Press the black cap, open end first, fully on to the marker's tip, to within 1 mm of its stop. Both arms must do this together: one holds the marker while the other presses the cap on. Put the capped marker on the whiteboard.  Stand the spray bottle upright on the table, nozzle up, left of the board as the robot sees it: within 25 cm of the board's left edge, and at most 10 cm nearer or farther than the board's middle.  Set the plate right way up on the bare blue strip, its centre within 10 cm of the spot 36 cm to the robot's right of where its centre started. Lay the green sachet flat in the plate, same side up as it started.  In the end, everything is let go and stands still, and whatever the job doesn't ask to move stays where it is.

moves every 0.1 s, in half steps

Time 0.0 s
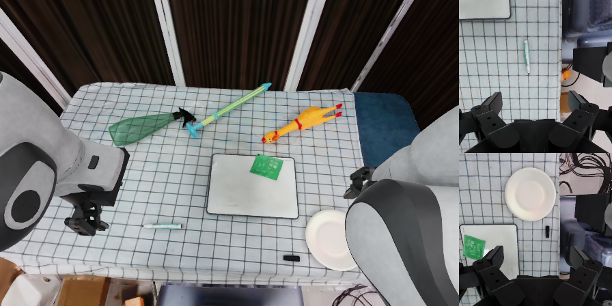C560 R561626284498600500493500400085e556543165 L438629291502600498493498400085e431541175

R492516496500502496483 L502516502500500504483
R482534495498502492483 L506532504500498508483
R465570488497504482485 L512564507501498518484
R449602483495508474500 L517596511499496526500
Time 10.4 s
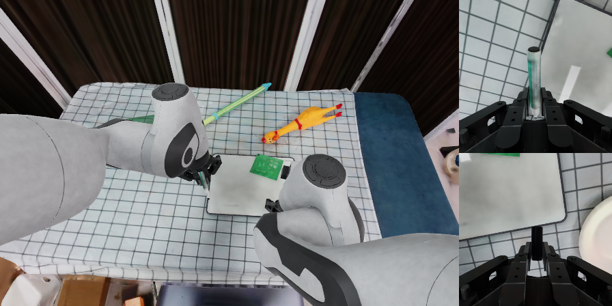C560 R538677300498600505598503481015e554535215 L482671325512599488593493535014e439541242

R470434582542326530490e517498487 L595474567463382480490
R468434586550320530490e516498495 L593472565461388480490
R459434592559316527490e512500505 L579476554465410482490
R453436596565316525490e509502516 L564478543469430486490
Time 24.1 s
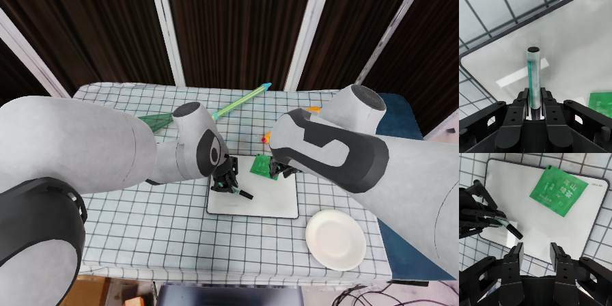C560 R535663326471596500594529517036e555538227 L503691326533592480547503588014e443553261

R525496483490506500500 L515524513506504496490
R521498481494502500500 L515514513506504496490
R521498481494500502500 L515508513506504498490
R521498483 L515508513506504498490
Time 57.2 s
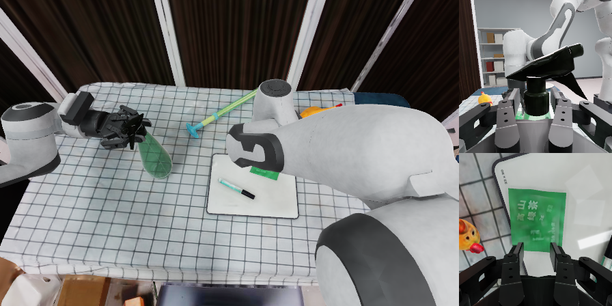C560 R525687351500600500468500405036e546556257 L444638345598495482482501402041e376579255

R500516500500500500540 L500500500500500500494
R500524500500500500540 L500500500500500500494
R500532500500500500536
R500532502500500500524
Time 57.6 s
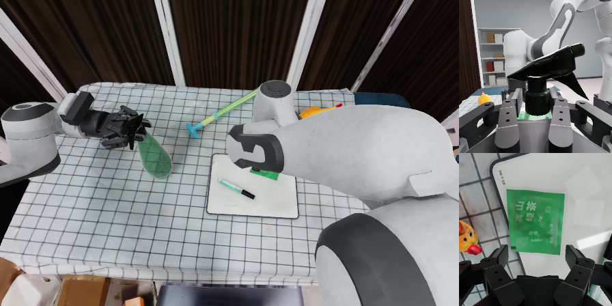C560 R526688351500600500468500405079e546557258 L444638345598495482482501402035e376579255

R498536506500500500512
R498538508
R498538510
R497538514
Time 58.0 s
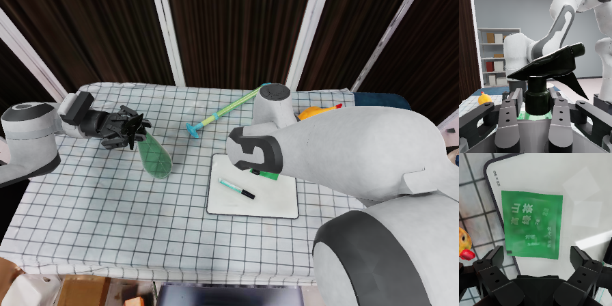C560 R526691350501600498468498405085e545557258 L444638345598495482482501402035e376579255

R497538516
R497538516
R497532518
R497526518
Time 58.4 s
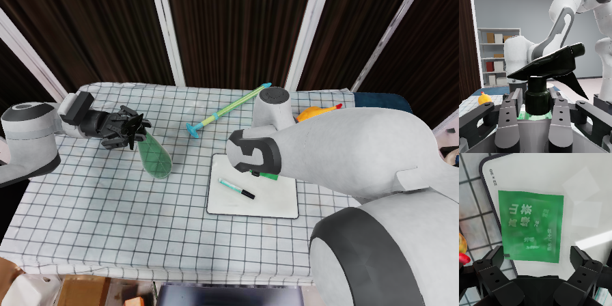C560 R526693349501600498468498405085e545559259 L444638345598495482482501402035e376579255

R497522518
R497520518
R497520518
R497520518
R497520518
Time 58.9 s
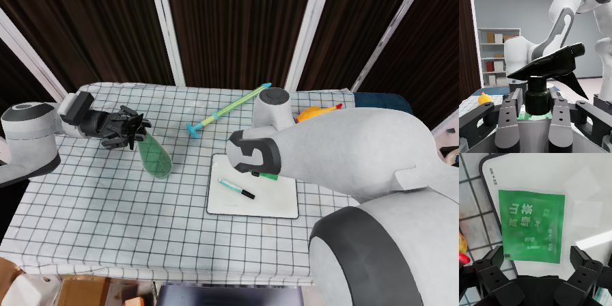C560 R526694350500600499468499405085e545559260 L444638345598495482482501402035e376579255

R497518516
R497514514
R498508510
R498500506
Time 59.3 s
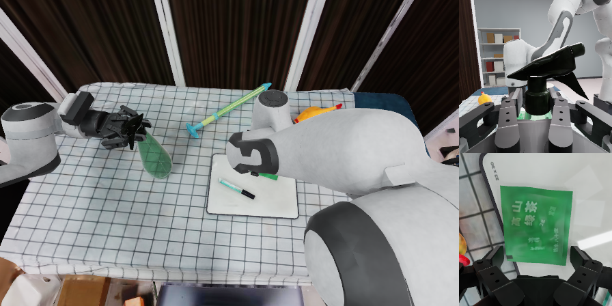C560 R525696351500600500468500405085e545561261 L444638345598495482482501402035e376579255

R500496504
R500494502
R500494500
R500494500
R500496500
R500496500
R500496498
R500496498
R500496498
R500496498
R500498498 L500500500500500500507
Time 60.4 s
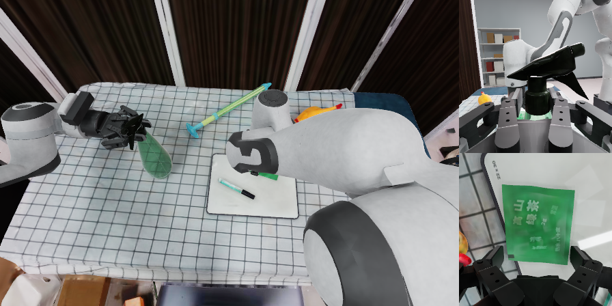C560 R525696352500600500468500405085e545561262 L444638345598495482482501402035e376579255

R500500498 L500500500500500500507
R500504498 L500500500500500500506
R500506498
R500506500
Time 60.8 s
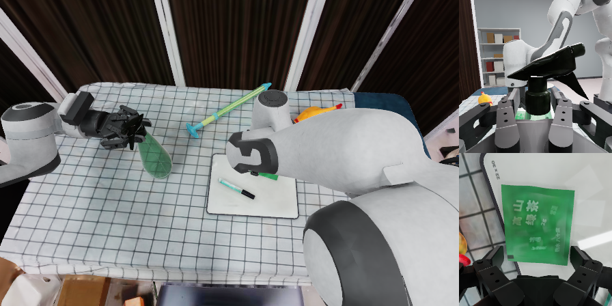C560 R525697352500600500468500405085e545561262 L444638345598495482482501402042e376579255

hold
hold
hold
hold
hold
R500500500
R500502500
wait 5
R500502500 L478500503
R500504500 L458500506
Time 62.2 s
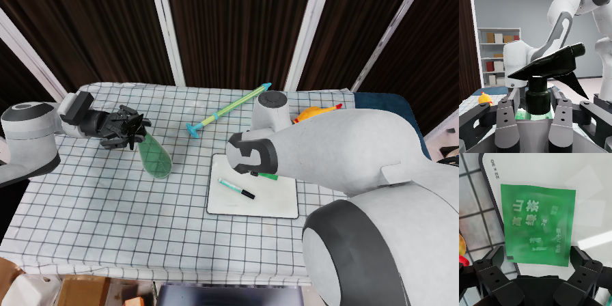C560 R525697352500600500468500405085e545562262 L443638346598496482482501402042e376579255

L440498507
L432498505
L434500503
L446500503
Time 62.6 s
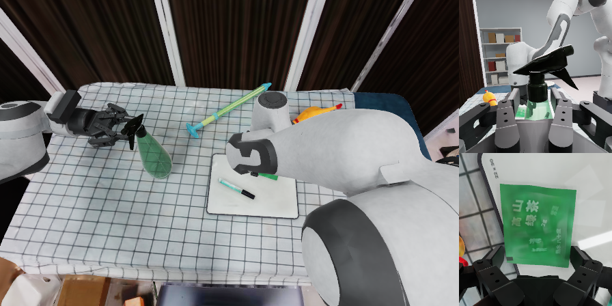C560 R525698352500600500468500405085e545562262 L434638347598496483483503401042e374582255

L458500502
L468498502
L474498499
L476498499
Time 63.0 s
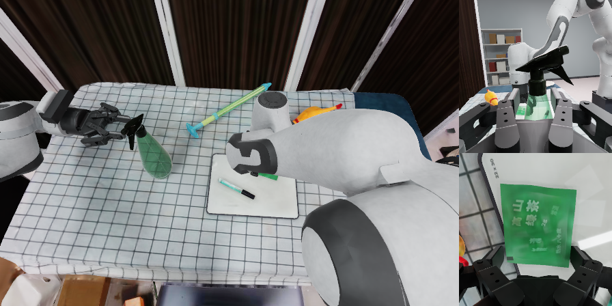C560 R525698352500600500468500405085e545562262 L430638348598495483483503401042e373584255

L476498497
L476498497
L480498497
L486498497
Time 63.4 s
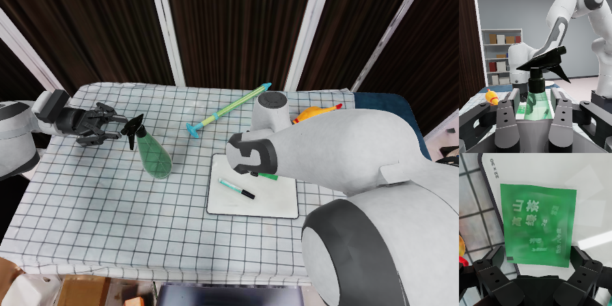C560 R525698352500600500468500405085e545562262 L427638348598495483483503401042e373585255

L492498496
L494496496
L496496494
L498498496
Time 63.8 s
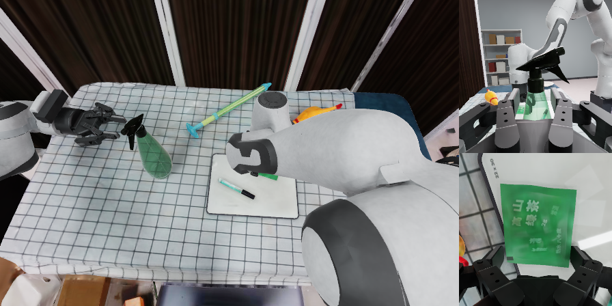C560 R525698352500600500468500405085e545562262 L426638348598495483483502401042e373585255

hold
hold
hold
hold
hold
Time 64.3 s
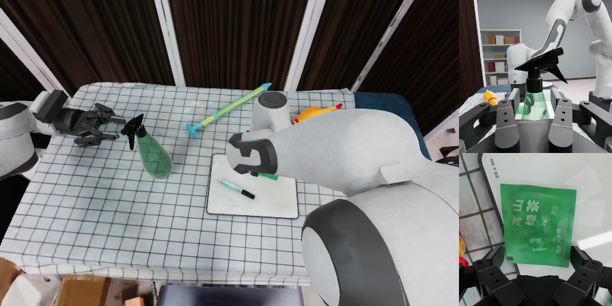C560 R525698352500600500468500405085e545562262 L426638348598495482482501402042e373585255

hold
hold
hold
hold
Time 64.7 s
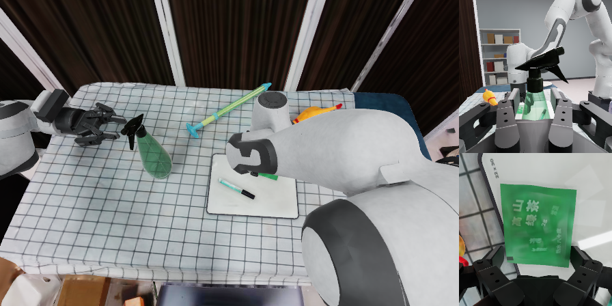C560 R525698352500600500468500405085e545562262 L426638348598495482482501402042e373586256

hold
hold
R500500498500498500481
R500500498500498500481
R500500498500498500483
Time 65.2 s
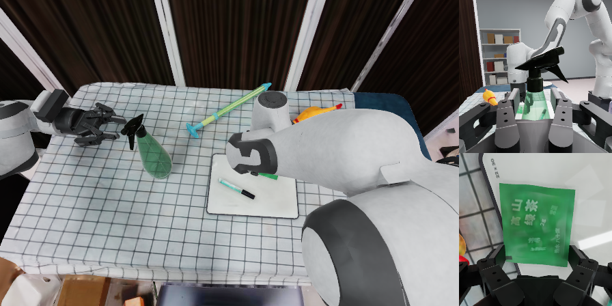C560 R525697352500600500468500405079e545562262 L426638348598495482482501402042e373586256

R502502498500498500487
R502502498500498500488
R502502498500498500488
hold
hold
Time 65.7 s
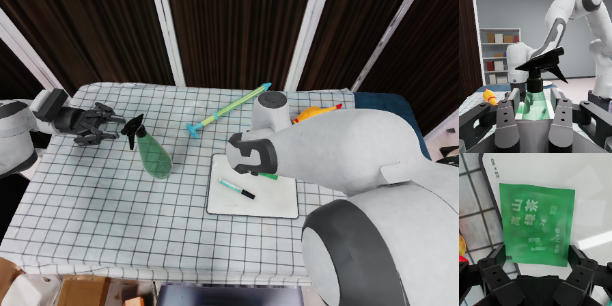C560 R525697352500600500468500405078e545562262 L426638348598496482482501402042e373585256

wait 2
R502476498
R502452498
R527422485
R555392469
R605402441
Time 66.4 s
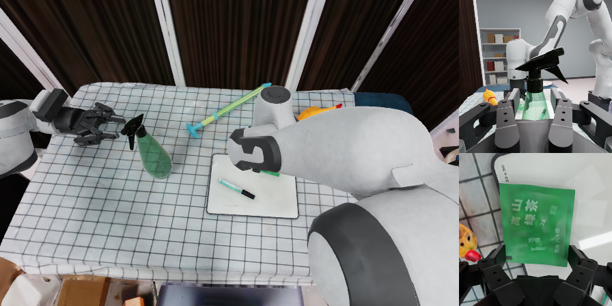C560 R528692353500600501470501405078e546559260 L426638348598495482482501402042e373585256

R648424413
R673452391
R678470381
R670478383
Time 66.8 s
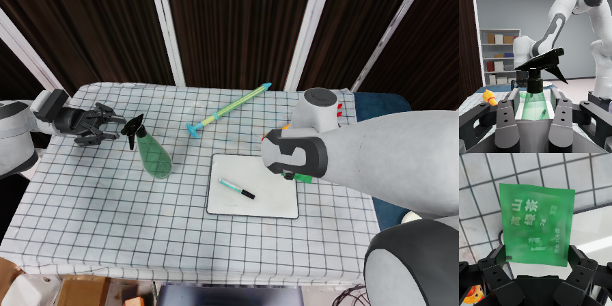C560 R553687342501600499470500405078e555550251 L426638348598495482482501402042e373585256

R663478388
R657476392
R655474394
R655472396
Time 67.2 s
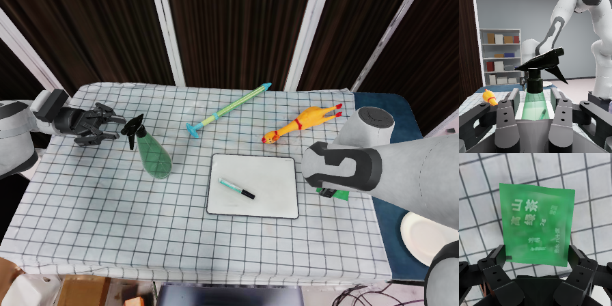C560 R579687328501600499470499405078e562546245 L426638348598495482482501402042e373585256

R655472398
R655474398
R653476400
R651476402
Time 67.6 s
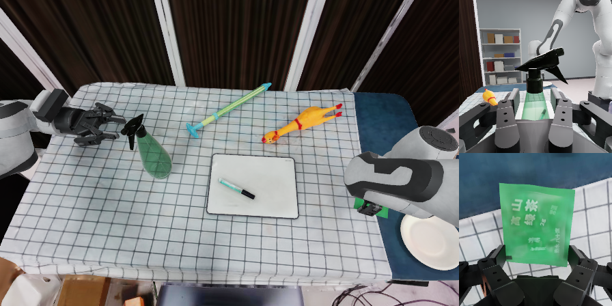C560 R605686314501600498470499405078e569543239 L426638348598495482482501402042e373585256

R649478404
R650478408
R650478410
R644482415
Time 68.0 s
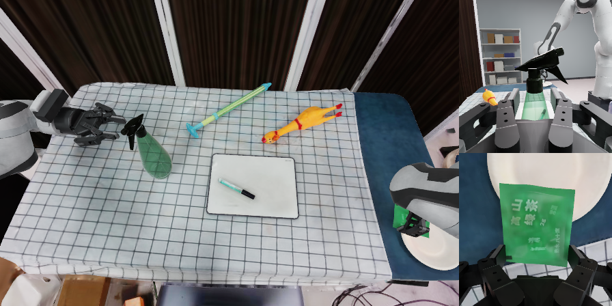C560 R630686300501600499470499405078e576543236 L426638348598495482482501402042e373585256

R638486423
R600506449
R561528473
R526532495
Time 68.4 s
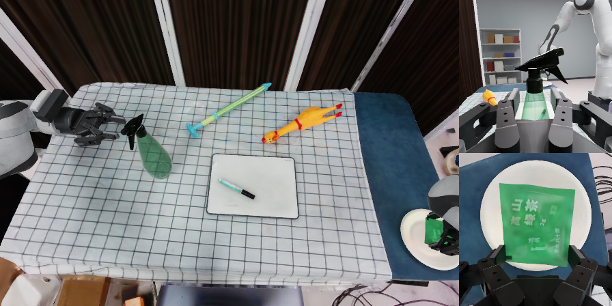C560 R645685290501600500469500405078e581544234 L426638348598495482482501402042e373585256

R508528508
R503516512
R503506514
R503500512
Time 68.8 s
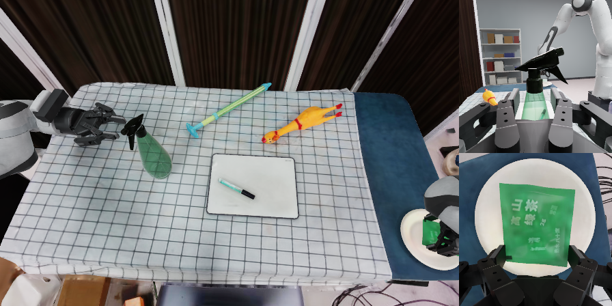C560 R645689291500600499470499405078e582545236 L426638348598495482482501402042e373585256

R502498510
R502498510
R500498508
R500498508
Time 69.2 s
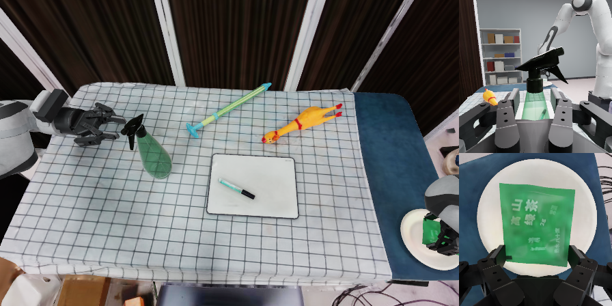C560 R646688291501600500469500405078e582545236 L426638348598495482482501402042e373585256

R500500506
R500500506
R500500504
R500500504
R500500504
R500500504
R500500504
R500500504
hold
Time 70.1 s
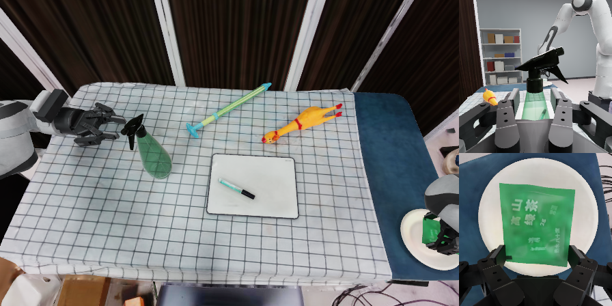C560 R645688292500600500469500405078e582545236 L426638348598495482482501402042e373585256

hold
hold
hold
R500512498
R498522498
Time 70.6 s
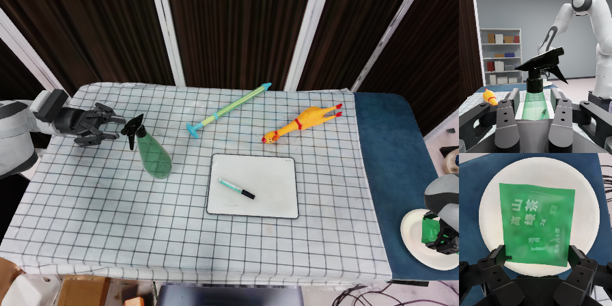C560 R645689292500600500469500405078e583546237 L426638348598495482482501402042e373585256

R498528498
R500528498
R502522498
R504518500
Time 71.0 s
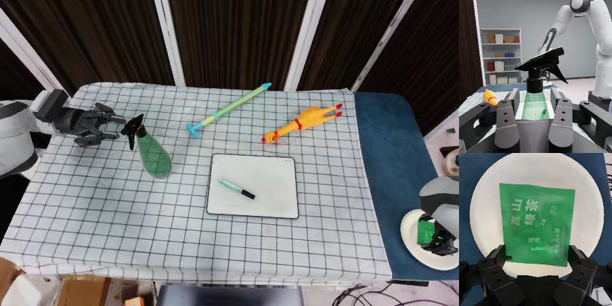C560 R644693291499600499469499405078e584547239 L426638348598495482482501402042e373585256

R504516500
R504516502
R504516502
R504512502
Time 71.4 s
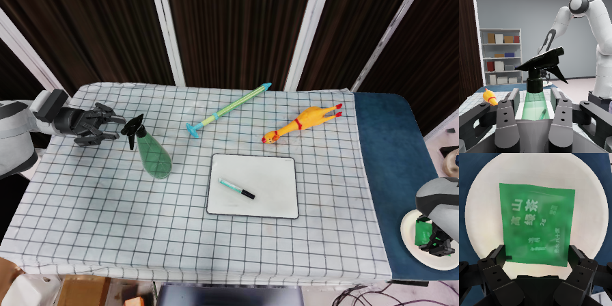C560 R644695291499600499469499405078e585548240 L426638348598495482482501402042e373585256

R504506502
R504502500
R504500500
R504498500
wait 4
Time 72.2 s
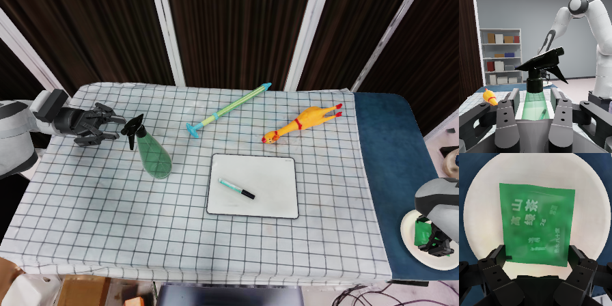C560 R645696291499600499469499405078e585549241 L426638348598495482482501402042e373585256

hold
hold
hold
hold
hold
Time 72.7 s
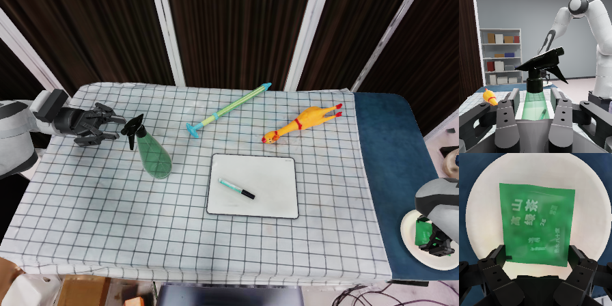C560 R645696292500600500469500405078e585549241 L426638348598495482482501402042e373585256

R498500498500500500514
R498500498500500500507
R498500498500500500507
hold
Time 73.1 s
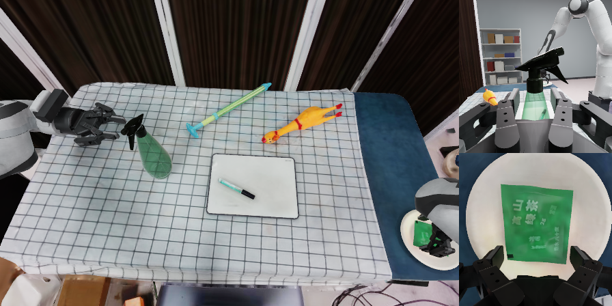C560 R645696292500600500469500405085e585549241 L426638348598495482482501402042e373585256

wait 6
R500474500
R500448500
R500404500
R498364498
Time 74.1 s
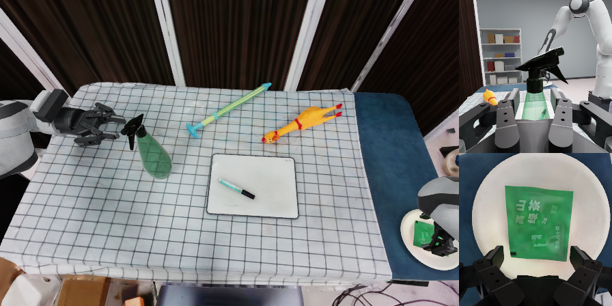C560 R646692292500600501470501405085e584547238 L426638348598495482482501402042e373585256

R496358494
R492366492
R489408489
R487448487494502500500
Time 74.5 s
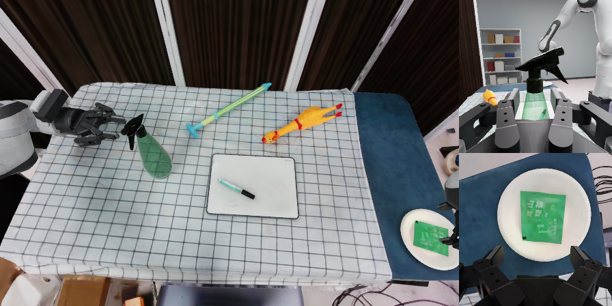C560 R646675294500600503470503405085e579541229 L426638348598495482482501402042e373585256

R489480485492502500500
R489494483492502500500
R491494482492502498500
R493492484492504498500
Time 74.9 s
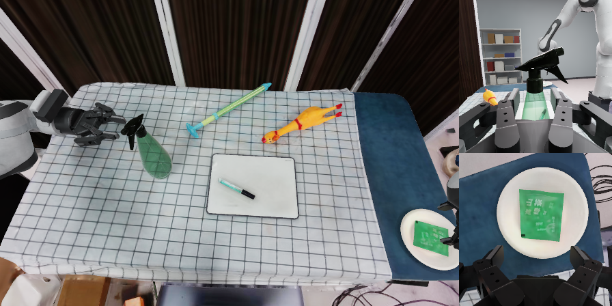C560 R646674293499600503470503405085e578540228 L426638348598495482482501402042e373585256

R495492486492504498500
R495490488494502498500
R495490488494502498500
R495490488494502498500
R495490488494502498500
R495490488494502498500
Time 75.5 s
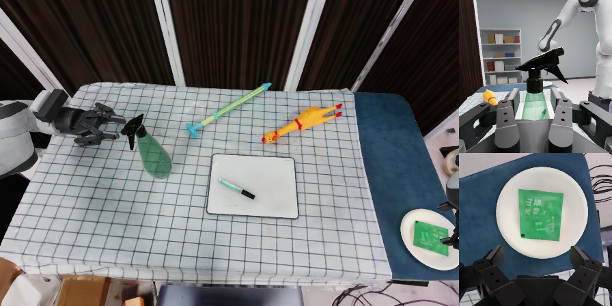C560 R645674293500600503470502405085e578540228 L426638348598495482482501402042e373585256

R495490488494502498500
R496490490494502500500
R496490492
R496490494
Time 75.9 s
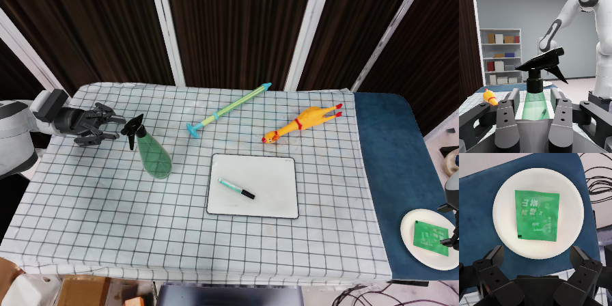C560 R645674292500600500469500405085e577540228 L426638348598495482482501402042e373585256

R498490496
R500490498
R500492498
R498492498
R498492498
R498492498
R498492498
R500492498
R500492498
